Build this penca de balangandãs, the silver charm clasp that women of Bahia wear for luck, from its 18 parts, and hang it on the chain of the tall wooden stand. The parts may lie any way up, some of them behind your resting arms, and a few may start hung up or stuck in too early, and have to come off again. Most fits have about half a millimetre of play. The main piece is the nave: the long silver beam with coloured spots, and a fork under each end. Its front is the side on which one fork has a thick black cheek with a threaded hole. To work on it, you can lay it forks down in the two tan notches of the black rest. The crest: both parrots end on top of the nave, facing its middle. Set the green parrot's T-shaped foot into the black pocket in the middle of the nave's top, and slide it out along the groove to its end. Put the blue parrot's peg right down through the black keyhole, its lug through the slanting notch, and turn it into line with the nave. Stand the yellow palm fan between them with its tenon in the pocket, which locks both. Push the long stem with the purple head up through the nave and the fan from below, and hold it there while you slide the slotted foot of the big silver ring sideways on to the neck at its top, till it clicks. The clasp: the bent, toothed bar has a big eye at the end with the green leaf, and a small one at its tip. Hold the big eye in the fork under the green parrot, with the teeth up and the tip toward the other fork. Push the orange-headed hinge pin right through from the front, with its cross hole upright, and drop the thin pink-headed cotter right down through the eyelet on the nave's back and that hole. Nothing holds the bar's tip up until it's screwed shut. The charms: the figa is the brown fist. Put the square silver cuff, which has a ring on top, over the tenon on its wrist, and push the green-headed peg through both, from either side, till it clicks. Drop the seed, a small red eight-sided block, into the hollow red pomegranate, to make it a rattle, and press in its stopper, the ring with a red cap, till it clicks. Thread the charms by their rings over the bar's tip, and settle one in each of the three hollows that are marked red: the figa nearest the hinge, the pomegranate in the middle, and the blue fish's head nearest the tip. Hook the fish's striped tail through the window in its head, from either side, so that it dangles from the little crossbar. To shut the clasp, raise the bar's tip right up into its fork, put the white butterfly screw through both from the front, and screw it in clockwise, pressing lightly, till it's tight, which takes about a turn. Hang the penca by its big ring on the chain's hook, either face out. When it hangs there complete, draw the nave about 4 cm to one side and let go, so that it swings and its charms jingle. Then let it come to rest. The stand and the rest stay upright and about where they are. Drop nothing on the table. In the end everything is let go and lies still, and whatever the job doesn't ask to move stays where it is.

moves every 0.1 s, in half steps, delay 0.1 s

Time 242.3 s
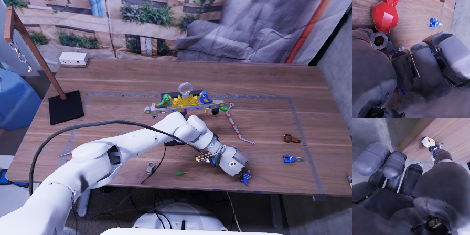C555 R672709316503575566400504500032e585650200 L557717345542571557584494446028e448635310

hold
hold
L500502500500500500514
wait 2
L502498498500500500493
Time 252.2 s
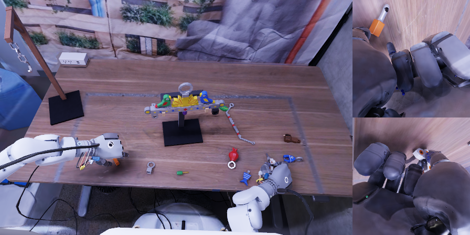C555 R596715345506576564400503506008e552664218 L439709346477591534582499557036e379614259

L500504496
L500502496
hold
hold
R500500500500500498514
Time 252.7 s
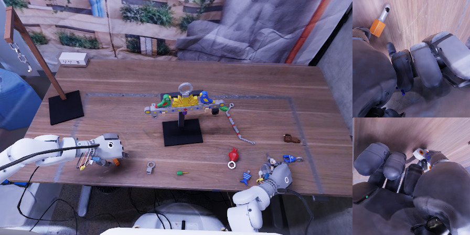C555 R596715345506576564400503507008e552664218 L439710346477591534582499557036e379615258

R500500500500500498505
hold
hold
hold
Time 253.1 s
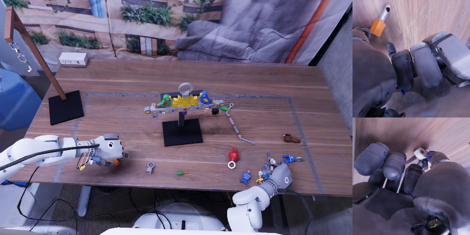C555 R596716345507576564400503507011e552664218 L439710346477591533582499557036e379615258

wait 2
R500498496500500500509
R500500492500500500509
R498500492500500500513
R498502492498500500510
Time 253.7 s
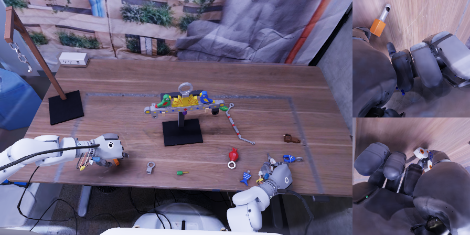C555 R596715345507576564400503507016e552664218 L439710346477591533582499557036e379615258

R500500494500500500505
R500500496
R502502496
R502502496
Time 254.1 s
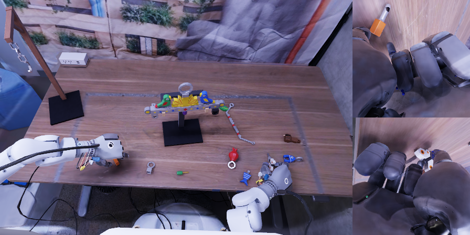C555 R595715344507576564400504506024e551663217 L439710346477591533582499557036e379615258

R502502496
hold
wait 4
L498516506498500498495
L494526510496500496495
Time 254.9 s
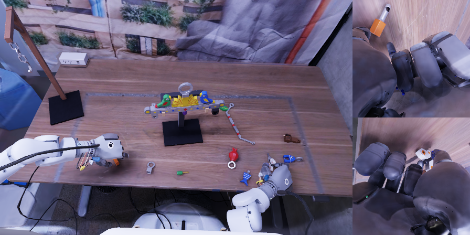C555 R596715344507576564400503507024e551663217 L439710346478592533582499557035e379616258

L495528514496498496500
L499518514e516540505
L501516512e516538501
L500512510
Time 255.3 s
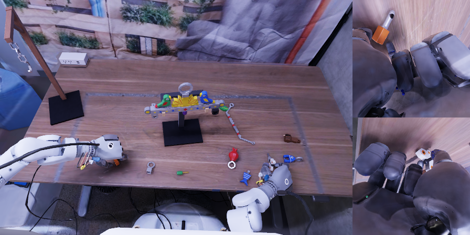C555 R596715344507576564400503507024e551663217 L438715347478593531582500557031e381621260

L498514508
L496512510
L500510504498500500490
L502508500498500500490
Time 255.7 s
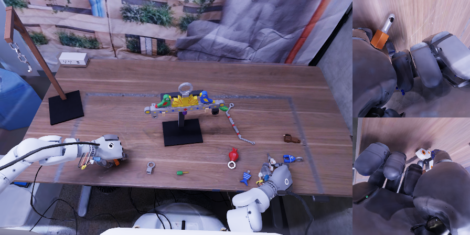C555 R596715344507576564400503507024e551663217 L438717348479593531582500558028e383625260

L504504500500500500491
L504504500500500500495
L502504500500500500493e506514494
L502506500e506516494
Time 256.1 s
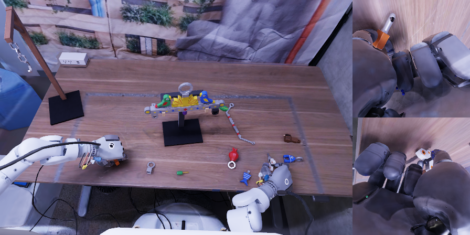C555 R596715344507576564400503507024e551663217 L438718348479593530582500557014e383625260

L502504502502498500489
L500502500500500500490
L498502498500500500491
L498502500500500500491
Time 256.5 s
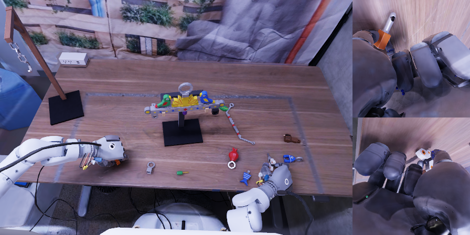C555 R596715344507576564400503507024e551663217 L439718348479593531582500558011e384627260

hold
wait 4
R500486490 L498486500
R497474478 L500470500
R491456476498494500500 L508442500
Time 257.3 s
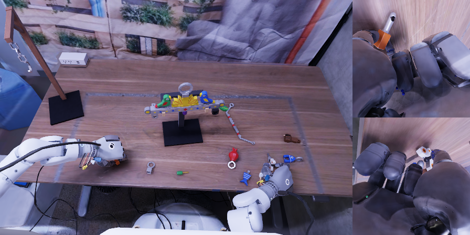C555 R596714342507576564400503507024e552663216 L438717348479593530582500558011e383626260

R483446481496488498500 L516424499
R479450515494482496500 L540446494498502496491
R470468547492476496500 L564476491496504494491e512526505
R471472563494474496500 L578492488496506492491e518538509
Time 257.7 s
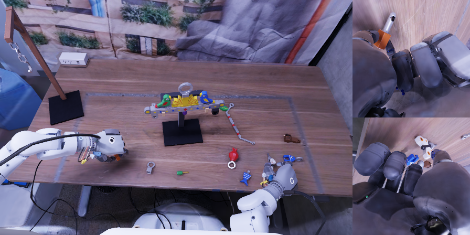C555 R593706341502579561400504498024e558662213 L443707348479593529581500558011e382623260

R475472567496474494505 L586490492497506488491
R475476565494474494505 L582490492496506490491
R475476565494474494500 L584494488496508492491
R486482543498482496500e521502529 L558492495498506494491
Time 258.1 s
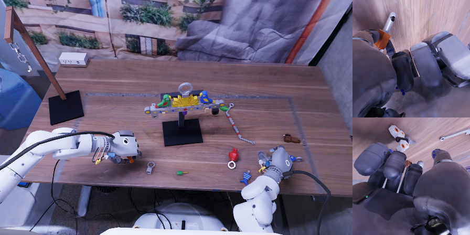C555 R588702353493582557402506480028e570663221 L457707345484595526583499555011e386630262

R486488543496482494500e515502529 L560492493498508492491
R480498547492480496500 L568494493498508494491
R479490561494476494500 L584494488498510492491
R488488543498484496500 L560492493500508494491
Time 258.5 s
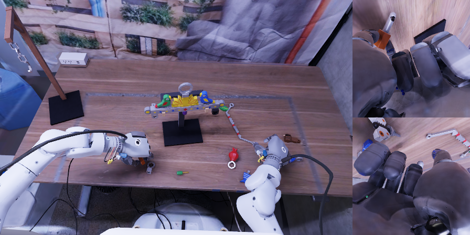C555 R584700362488585552406507466028e576663228 L468708344488596524586498551011e389634266

R486492543496484496507 L558492493500510494491
R478498551492478496507 L566494493498512494491
R477492563492474494500 L582494490498514494491
R488492543496484494500e514496535 L556494495500508496491
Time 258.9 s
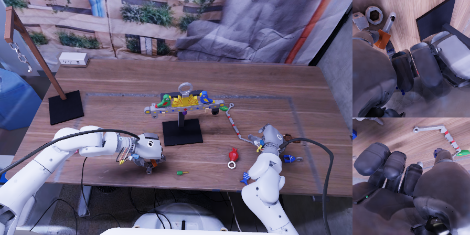C555 R580699371482587546412507453034e583662236 L480708342493597524589496545011e394639270

R488496543496484494500e510496534 L558492493500510496491
R480504549494480496500 L566496491500514496491
R483496563494476494500 L582494490500518496491
R490494542496484496500 L554494496500512496491
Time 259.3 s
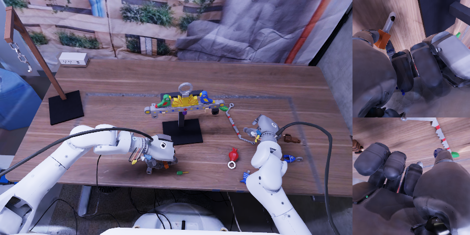C555 R576699380479589540420507441034e587660244 L491708340496597523592495538011e400642275

R490498542496484496506 L556492495502512498491
R482506549492480496506 L564496493504514500491
R481504561492476494500 L584492488502520498491
R490498544496484494500 L556492493502514496491
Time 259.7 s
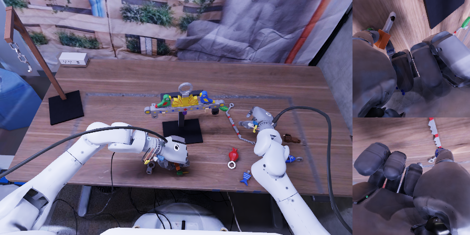C555 R572700389475591533429506430039e591657253 L503708338498597525595494529011e407645280

R490502542496484496500 L556492495504512498491
R482512549494480496500 L564496491504516500491
R483510561494476494500 L583492484504522500491
R492504542496484494500 L556490493502514500491
